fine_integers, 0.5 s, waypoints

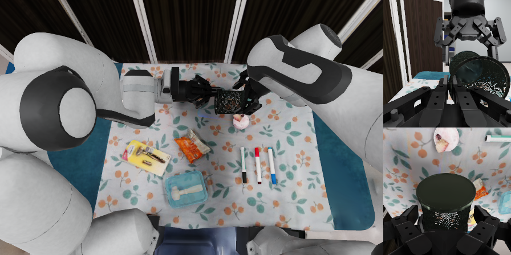R 460 -67 222, -5 46 -89, -99 -11 0, 85. L 495 1 203, 10 -99 -4, -99 -10 0, 5. Camera 98 36 890, 35 5 -94, 11 -99 -2
46028,-6721,22185,-20644,18531,5089,8497,49493,59,20256,13150,-11815,12626,513

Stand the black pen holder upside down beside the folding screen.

46020,-6828,22016,-20623,18529,5030,8471,49496,60,20240,13151,-11822,12607,0
